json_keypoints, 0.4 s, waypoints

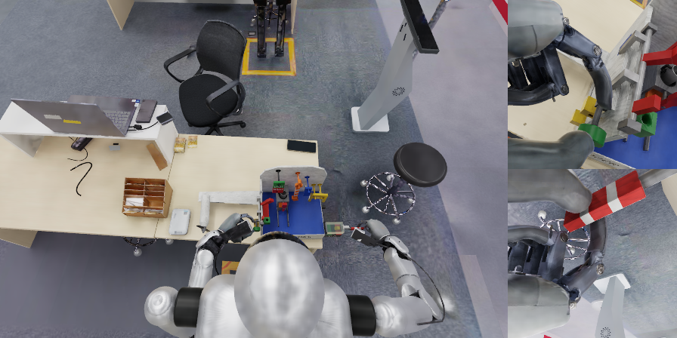R 365 -411 48, 7 43 -90, 100 3 9, 7, tips 41 133 93, 40 145 114, 15 109 55, -1 115 59, -24 114 57. L 300 73 246, -1 -83 -56, -100 3 -3, 26, tips 41 -121 90, 44 -144 128, 17 -105 64, 1 -110 63, -23 -110 63. Camera -19 39 1316, 47 3 -88, 4 -100 -1
{"right": {"points": [357.2, -463.1, 156.3, 351.7, -411.6, 47.2, 378.5, -410.7, 49.6], "thumb": [41.2, 133.5, 92.7], "index": [40.2, 145.4, 114.2], "middle": [15.3, 108.9, 54.8], "ring": [-0.7, 115.3, 59.3], "little": [-24.3, 113.9, 57.2]}, "left": {"points": [301.7, 172.7, 313.2, 277.3, 74.0, 245.5, 323.5, 72.4, 247.0], "thumb": [41.0, -120.8, 90.4], "index": [43.6, -144.1, 127.8], "middle": [16.8, -105.2, 63.9], "ring": [1.2, -109.9, 63.2], "little": [-22.5, -110.1, 62.6]}}

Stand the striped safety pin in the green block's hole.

{"right": {"points": [388.1, -491.3, 207.9, 382.3, -437.0, 100.6, 402.2, -439.1, 100.3], "thumb": [41.4, 133.1, 93.3], "index": [40.2, 145.3, 114.2], "ring": [-0.7, 115.4, 59.2]}, "left": {"points": [301.6, 173.3, 312.3, 275.1, 74.6, 244.6, 325.3, 72.8, 246.2], "thumb": [40.7, -121.3, 89.3], "index": [43.4, -143.2, 127.6]}}
